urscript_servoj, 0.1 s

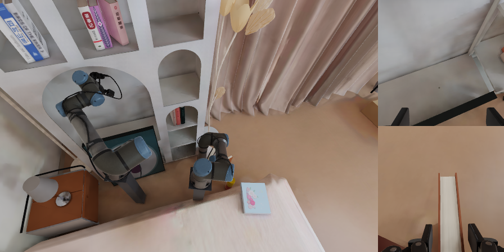R joints -91 -210 -77 44 59 46, 444 -585 232, 38 -54 -75, -82 -58 0, 45. L joints -46 -54 -111 -84 73 40, 373 375 1215, 46 1 -89, 2 -100 0, 88. Camera -476 -264 2142, 57 5 -82, 9 -100 0
servoj([-1.5856, -3.6587, -1.3484, 0.7707, 1.0300, 0.7959]) # right
rq_move(125) # right
servoj([-0.7959, -0.9430, -1.9372, -1.4742, 1.2761, 0.6974]) # left
rq_move(0) # left

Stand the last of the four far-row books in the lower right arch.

servoj([-1.5892, -3.6644, -1.3349, 0.7646, 1.0325, 0.7922]) # right
rq_move(126) # right
